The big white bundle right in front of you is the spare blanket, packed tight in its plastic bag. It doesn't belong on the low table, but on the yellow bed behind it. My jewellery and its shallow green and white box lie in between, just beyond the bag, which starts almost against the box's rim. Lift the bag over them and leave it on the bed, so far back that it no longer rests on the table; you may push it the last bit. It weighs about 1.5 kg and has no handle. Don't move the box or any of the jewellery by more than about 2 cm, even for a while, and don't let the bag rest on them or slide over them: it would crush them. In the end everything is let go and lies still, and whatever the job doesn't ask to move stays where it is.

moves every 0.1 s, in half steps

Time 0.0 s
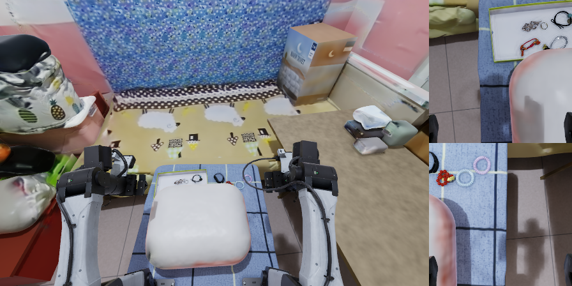C547 R556641334498588547600500505098 L420640329499588547600499503098

R493514497498508509500 L493514496498492490500
R486528493494516518500 L484528493496484482500
R474550487492530535500 L478550487494470466500
R462558486492540547500 L477560483495462454500
R452570478489552560500 L483574473495452442500
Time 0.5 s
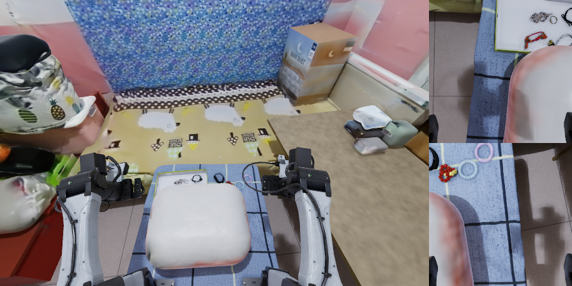C547 R554649332493591541599511493098 L415649327504591541598488517098

R448578477485560569500 L493580471495446433500
R445588474483568578500 L504586466495440427500
R446592471480574583500 L513590466494434421500
R448592469479576587500 L523590466494432419500
R448588471478578589500 L529590467494430419500
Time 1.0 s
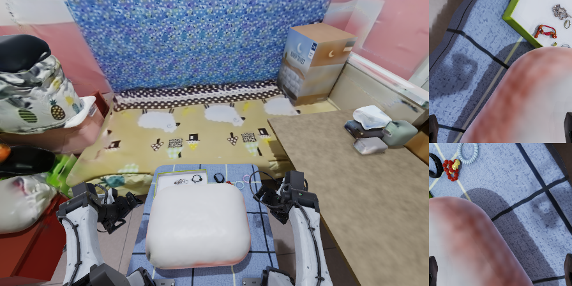C547 R545673326469587539569549447098 L413675317530587539562451562098

R450582471478574589500 L534582470496430421500
R450576472477572587500 L537574473496432423500
R455564475480564581500 L535560482496438429500
R458554479480558574500 L532550488497444435500
R465538483484548563500 L526536496498454447500
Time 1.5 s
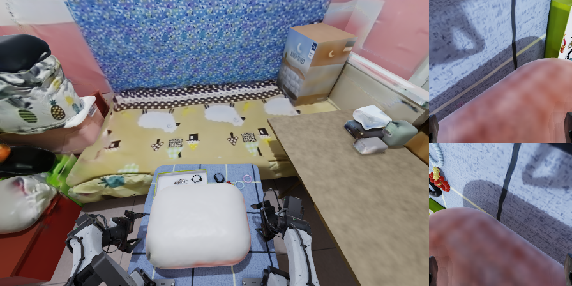C547 R538692321450573547514560421098 L419693310547574549506442581098

R470526486486540553500 L522528499498460455500
R482508492490526537500 L515508503501474471500
R489496496495514524500 L507496504504484481500
R494490501499506513500 L502490508506492490500
R497490503502502508500 L500490508504496493500
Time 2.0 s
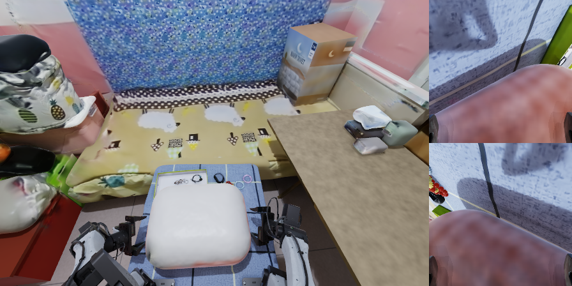C547 R536695320445567550492555417098 L422696309550568554487444582098

R499492502503502505500 L499492506505498495500
R499492504505500505500 L499492506505498497500
R499492502 L499492504
R498496500 L499494504
L499496502
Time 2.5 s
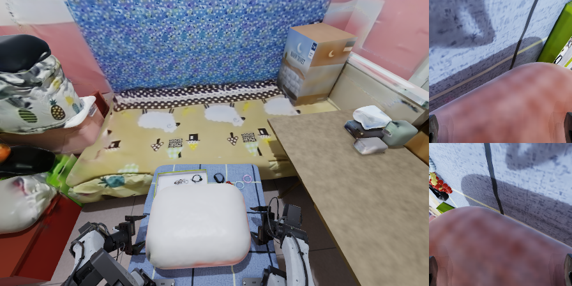C547 R535694320444565551490556418098 L422695310551566555485443581098

hold
hold
hold
R493514496501498506500 L504514493501502496500
R488528491501494512500 L509528484504504489500
R476534485498490519500 L520536479504508483500
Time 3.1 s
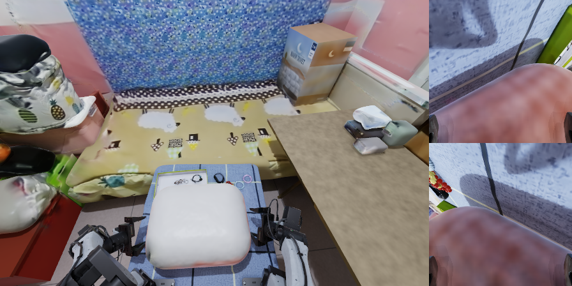C547 R535696320442562552489558419098 L422697309553564556482444581098

R470530486501488522500 L528534481506512480500
R464520488501488520500 L534522488507512486500
R460510489500490518500 L537514491508512490500
R447492484503484520500 L547508491506512492500
R432482473503476524500 L555508487503516493500
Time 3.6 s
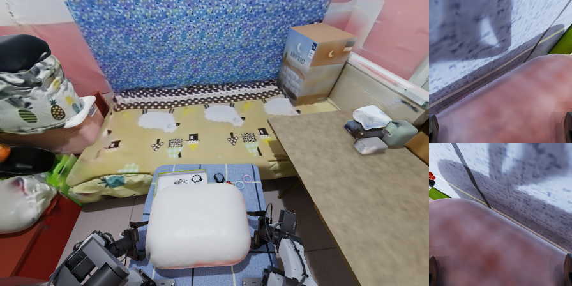C547 R529700318433555550488558420098 L427701307561558555481443580098

R426468464505470532500 L560502486503516487500
R413452450508458543500 L566494483502514481500
R406432450514452552500 L571482488507512476500
R400410449522446561500 L572470493512512471500
R400386451527444562500 L564450504518510471500
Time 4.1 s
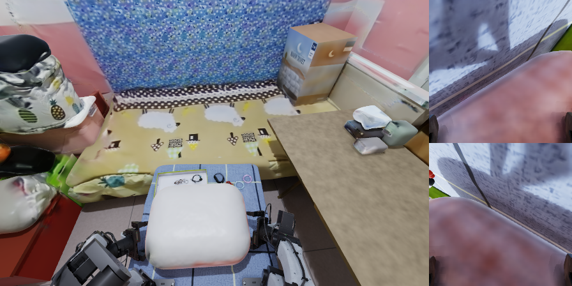C547 R528700318433555550488559420098 L428702307560558555484442580098

R399362454531442563500 L560432513524508470500
R402336457535442562500 L558408513524508472500
R403316463537442561500 L557392516526508471500
R403306463537442561500 L557382517527508473500
R402302459537442561500 L555380518527508473500
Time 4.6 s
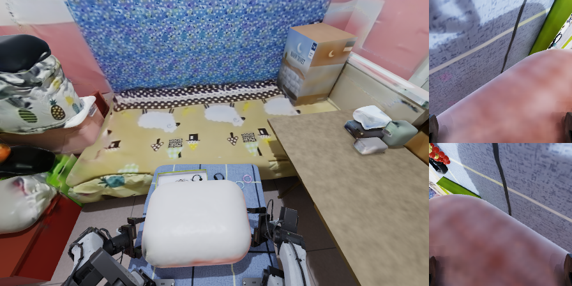C547 R528689319433553552489561422099 L427690308558558557486438578098

R400316451531440561500 L562390510522510470500
R403340445518444561500 L568408501511506460500
R405370444514446562500 L564440500506508466500
R408400441512448561500 L561462496506512472500
R408412441512448559500 L561472496506514474500
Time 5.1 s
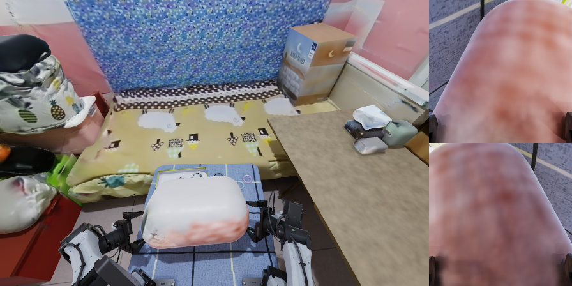C547 R527677319431550552490565425099 L428679309560553560482436574098

R409412443512448559500 L561474496507512476500
R411412445511450557500 L557474497507512476500
R411412445511450557500 L557474497506510474500
R414412446513450556500 L555474498506510474500
R414412446513450556500 L555474498506510474500
R417420443511454555500 L554480492505510476500
R420426440508458554500 L552484484503508477500
R426442437506462552500 L551498474498508476500
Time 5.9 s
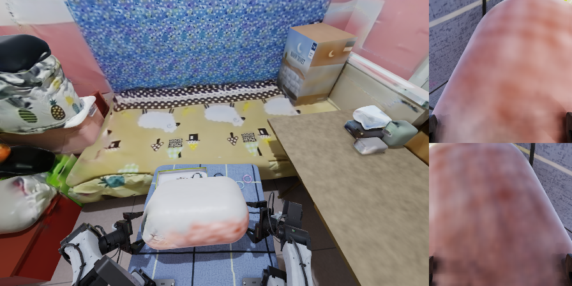C547 R526677319430550551490565424099 L428679308561553559482436575098

R434460435502466551500 L550510468496506474500
R438478434499470549500 L551524462492504473500
R439492434493474549500 L551536455485504471500
R441504440490478545500 L550546458481504472500
R444512445488480544500 L549550462477504472500
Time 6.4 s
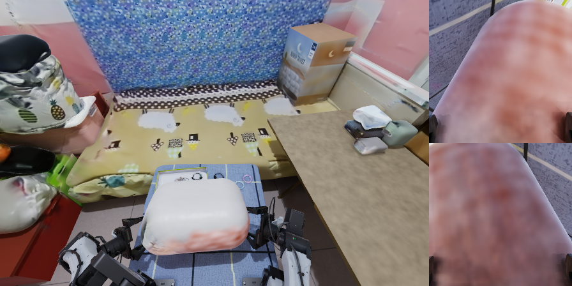C547 R527680314429545554489569428099 L428684305560549564478434572098

R443506450485478542500 L550540466478508476500
R444500453483478541500 L552530467479510478500
R445492457484478539500 L552522469479512478500
R445490457484478539500 L551518472479512478500
R445488459484478539500 L551518472479510478500
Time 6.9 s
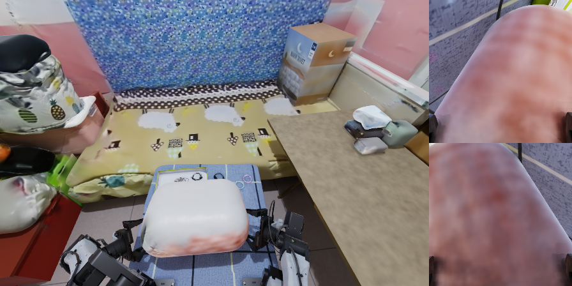C547 R526682314428544554488568428099 L428686304560548564477434571098

R445488459484478539500 L551516472479510478500
R445486459484478539500 L551516472479510478500
R445486459484478539500 L549516472479510478500
R455494463481482533500 L543516474479510482500
R462502468480488527500 L535518475480508484500
R467510471479490523500 L535524475480508486500
R471520472478492521500 L533528474480508486500
R473532473478494520500 L533538474479510488500
R473542473477494518500 L533546474479510488500
R476548475477494516500 L533550474479510488500
